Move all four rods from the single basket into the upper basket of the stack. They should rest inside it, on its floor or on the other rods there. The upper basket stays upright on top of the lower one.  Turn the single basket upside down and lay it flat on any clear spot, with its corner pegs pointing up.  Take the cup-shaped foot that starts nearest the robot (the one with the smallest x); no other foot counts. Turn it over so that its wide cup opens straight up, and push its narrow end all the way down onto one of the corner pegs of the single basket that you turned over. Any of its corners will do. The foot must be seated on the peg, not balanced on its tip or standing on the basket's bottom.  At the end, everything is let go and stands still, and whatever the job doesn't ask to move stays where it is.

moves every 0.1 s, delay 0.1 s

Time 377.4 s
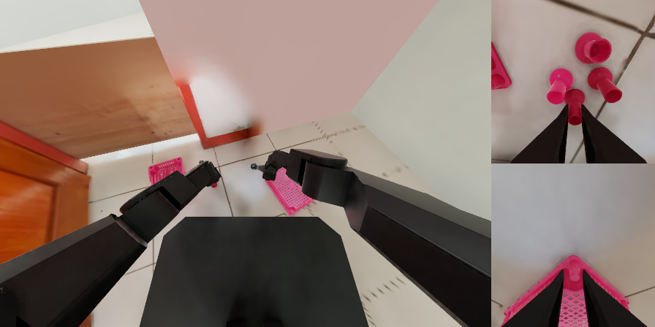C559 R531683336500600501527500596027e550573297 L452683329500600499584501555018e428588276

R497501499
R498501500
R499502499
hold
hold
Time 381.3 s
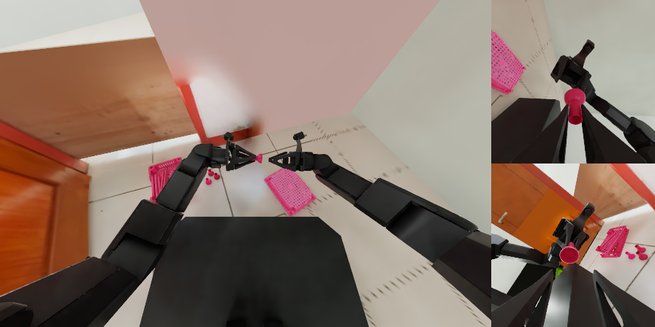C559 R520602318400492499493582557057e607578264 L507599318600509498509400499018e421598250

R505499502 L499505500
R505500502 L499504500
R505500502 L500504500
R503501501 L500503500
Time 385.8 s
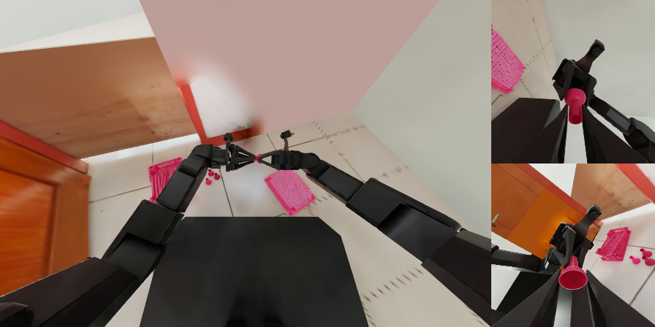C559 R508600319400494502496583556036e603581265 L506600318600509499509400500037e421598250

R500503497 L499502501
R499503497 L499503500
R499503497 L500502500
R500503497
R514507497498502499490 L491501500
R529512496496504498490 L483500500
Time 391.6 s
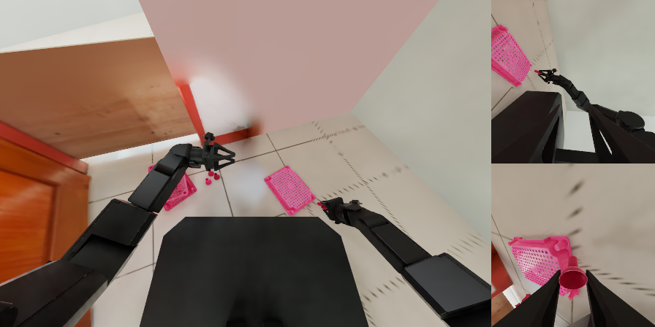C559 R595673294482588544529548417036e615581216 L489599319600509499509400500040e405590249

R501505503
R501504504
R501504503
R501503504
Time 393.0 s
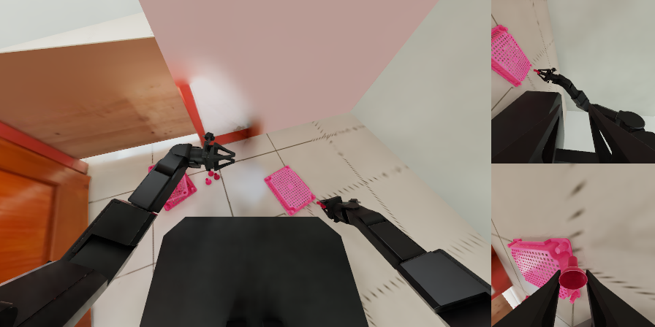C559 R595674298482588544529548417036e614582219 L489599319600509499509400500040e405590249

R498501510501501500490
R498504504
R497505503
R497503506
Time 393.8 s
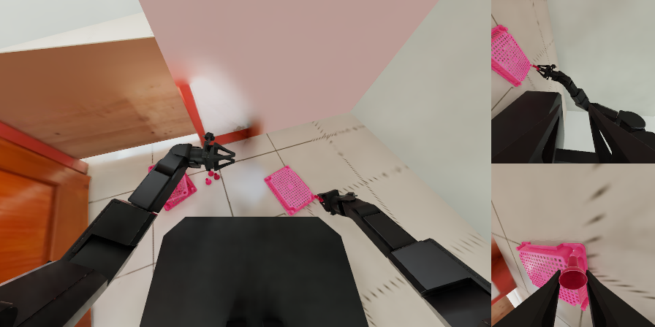C559 R593673304482587546529549418036e613584223 L489599319600509499509400500040e405590249

R499503498
R499503498
R499503498
R499503498
R500503498
R500502498
R500502498
R500502499
R500502499
R500502499
R500502499
hold
R499503502
R498506504501499499490
R498508504
R498506506
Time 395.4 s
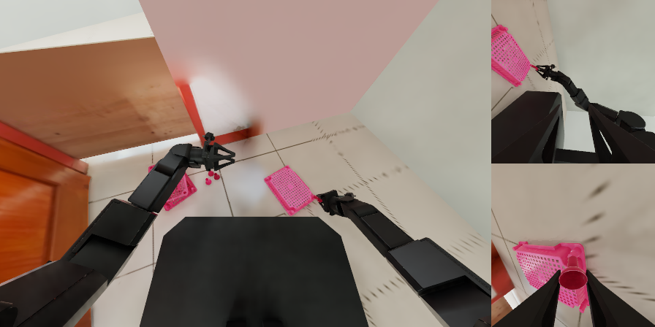C559 R592675304482587546530549418036e612584224 L489599319600509499509400500040e405590249

R500505506
R500507503
R498506504493501498490
R498506503487501496490
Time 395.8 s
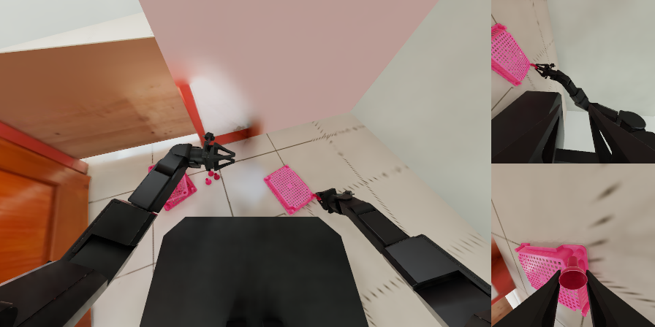C559 R593675307483588544530547417036e611585228 L489599319600509499509400500040e405590249

R496506503484500494490
R495505502483499494490
R496505501490499497490
R497506499497500500490
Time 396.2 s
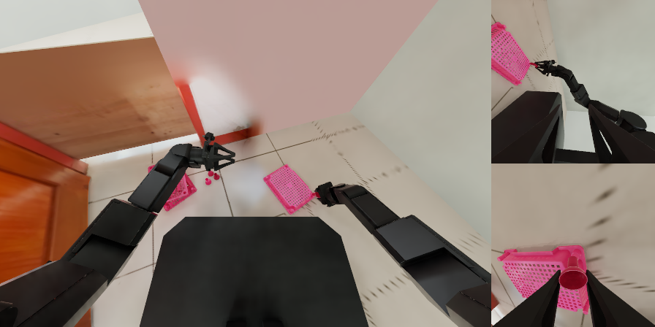C559 R591675310490596526533528410036e610585237 L488599319600509499509400500040e405590249

R501506495
R501506494
R501506494
R501506494
R501506494
R501506494
R500507496491501497490
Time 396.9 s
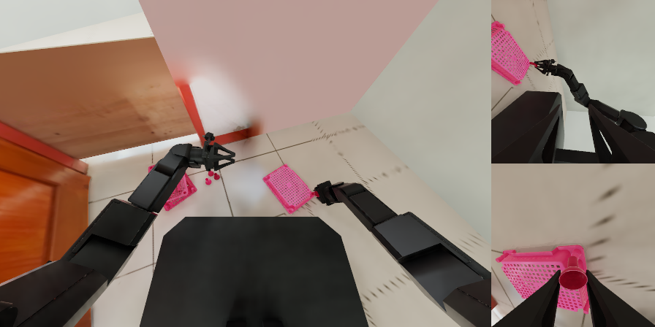C559 R591675310490596527533529410036e610585240 L489599319600509499509400500040e405590249

R499508498484501495490
R497509500483500494490
R497508502486500495490
R498508501489500496490
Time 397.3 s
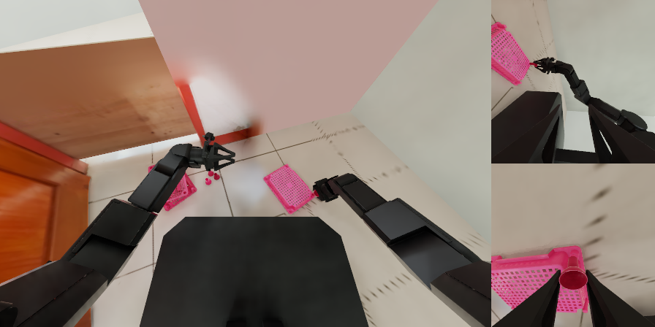C559 R592676310497600507534507406036e607585249 L489599319600509499509400500040e405590249

R498508501491500497490
R498506499495500499490
R498504500
R499502500
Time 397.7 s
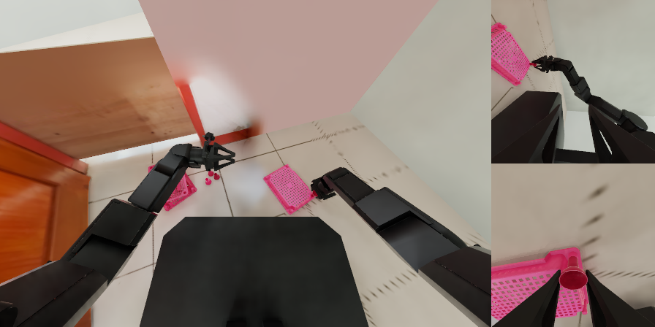C559 R591678310499600499534499406036e604584255 L489599319600509499509400500040e405590249

R499502500
R499502500
hold
R499502499
R499502499
R499498500
R499494500
R499494502
R499495505
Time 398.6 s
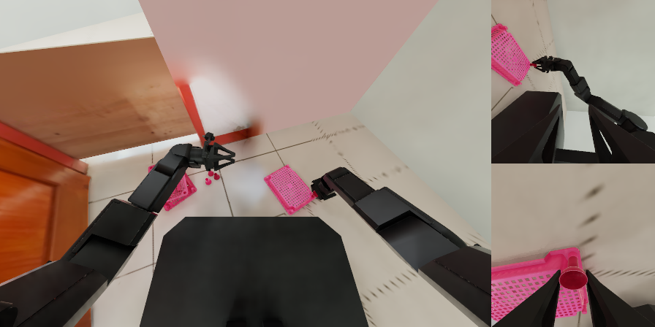C559 R591677309500600497533497406036e604584256 L489599319600509499509400500040e405590249

R501496504
R501496504
R501496503
R501496504
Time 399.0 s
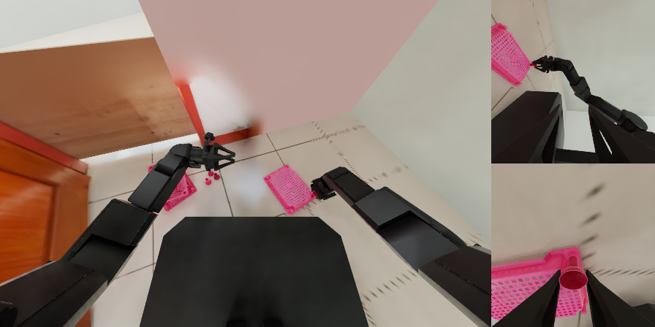C559 R591677309499600498534498406036e604584256 L489599319600509499509400500040e405590249

R499498502
hold
R503500500
R503501499
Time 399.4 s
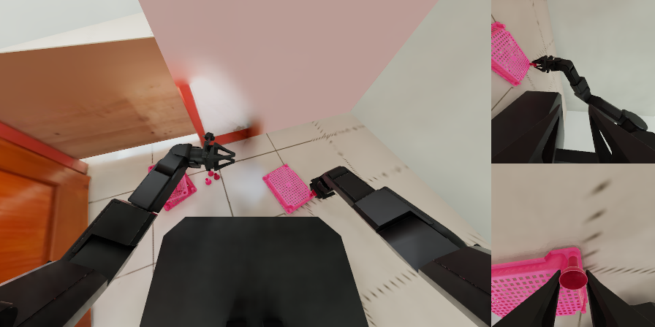C559 R589676310499600498534499406036e604584255 L489599319600509499509400500040e405590249

R504501500
R503501500
hold
hold
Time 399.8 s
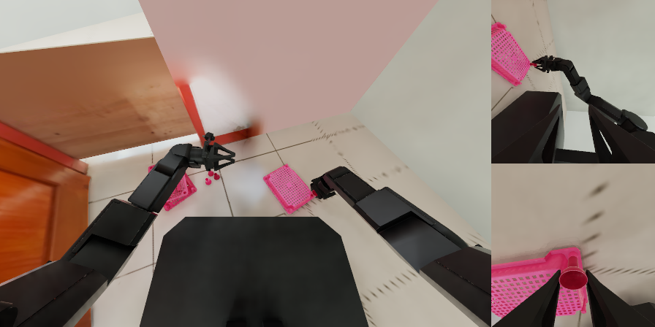C559 R590676310499600498534499406036e605584255 L489599319600509499509400500040e405590249

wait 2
R500505500
R500509500
R500509499
R500509498
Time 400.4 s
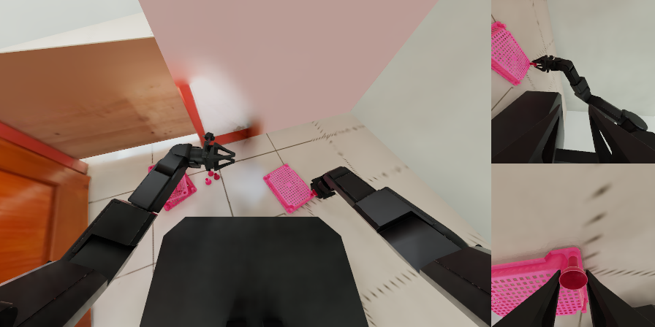C559 R591677310499600499534500406036e605584255 L489599319600509499509400500040e405590249

R498506499499500499523
R498505499499500499523
R496504500499499500521
R496504501
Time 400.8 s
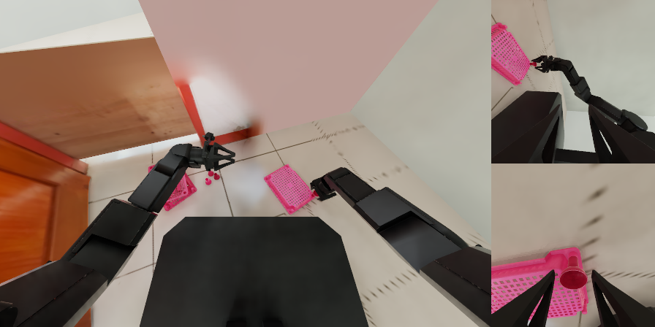C559 R592678310499600499533499406057e605584255 L489599319600509499509400500040e405590249

R497505500
R496504500
R495502502
R496496503
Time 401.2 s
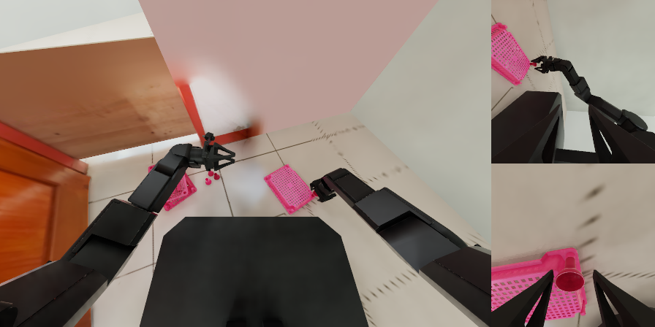C559 R591679309499600498534498406057e604584255 L489599319600509499509400500040e405590249

R499490503
R500485504
R499483505
R504466503
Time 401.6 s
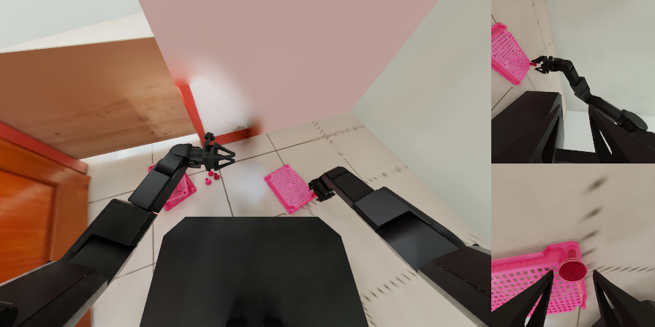C559 R588675309499600497535497406057e606583255 L489599319600509499509400500040e405590249

R507449502
R507439505504499500500
R503439504504499501500
R500463502504499501500
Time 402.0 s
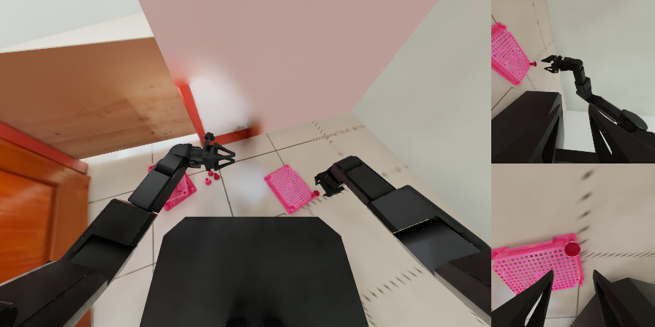C559 R590654310500600496533496406057e611580253 L489599319600509499509400500040e405590249

R500486501503499501500
R501500495
R502502494
R502502494
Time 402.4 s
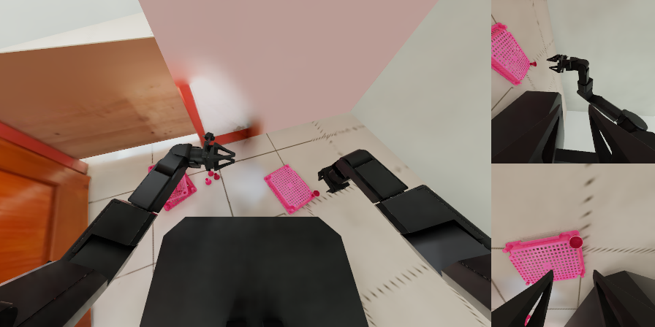C559 R590651311499600499534499406057e613578252 L489599319600509499509400500040e405590249

R502502494
R503501496
R503499499
R503499501
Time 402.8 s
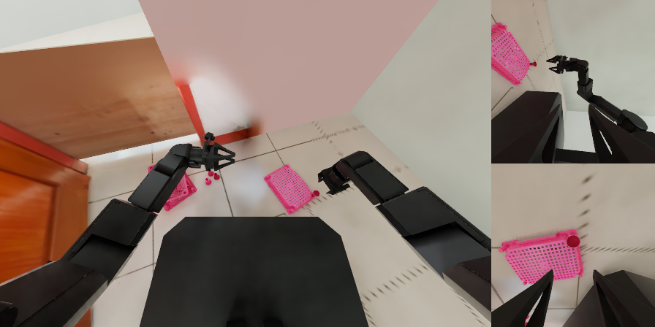C559 R590651310499600498534499406057e614578251 L489599319600509499509400500040e405590249

hold
hold
hold
hold
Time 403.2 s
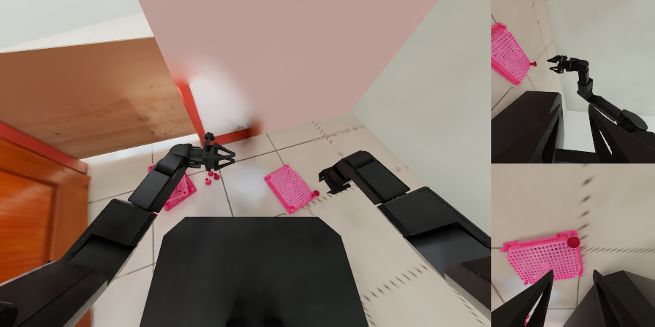C559 R590651310499600498534499406057e614578251 L489599319600509499509400500040e405590249

hold
hold
hold
hold
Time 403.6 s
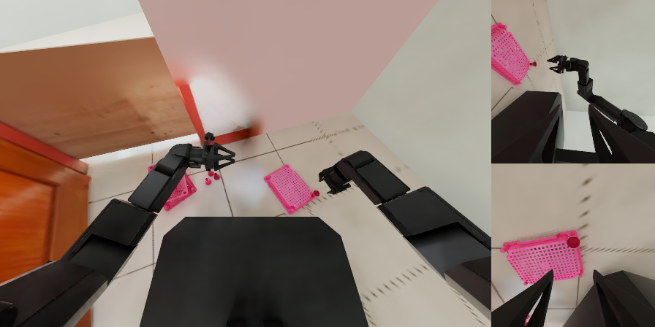C559 R591651310499600498534499406057e614578251 L489599319600509499509400500040e405590249

hold
hold
hold
hold
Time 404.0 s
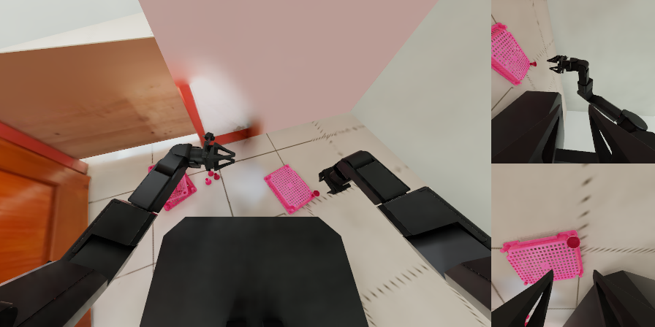C559 R591651310499600498534499406057e614578251 L489599319600509499509400500040e405590249

hold
hold
hold
hold
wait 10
done
